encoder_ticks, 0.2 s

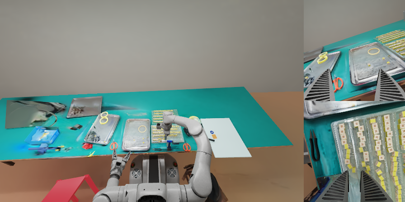R joints 18 -21 -123 -78 53 -51 52, 543 -132 40, -5 0 -100, 98 -18 -5, 31. L joints 168 44 -23 -166 -26 20 34, 360 259 165, 93 0 -38, -12 -95 -29, 119. Camera -109 -16 1240, 70 1 -71, -1 -100 -3
2255,1806,643,1166,2653,1465,2636,31,3959,2548,1784,165,1751,2278,2431,119

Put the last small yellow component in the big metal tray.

2247,1807,645,1165,2656,1462,2625,25,3959,2548,1784,165,1751,2278,2431,119
